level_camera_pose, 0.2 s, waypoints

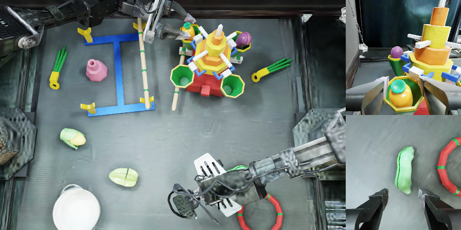R 142 854 51, 26 95 15, 49 0 -87, 44. L 47 767 451, 95 10 -29, -28 -9 -96, 42. Camera 908, 0 97 26, 100 0 0
R535713263526595515549500413044 L512692363595510471472491404042

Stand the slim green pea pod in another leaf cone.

R538720264527595516549500413044 L511691363595510471472491404048
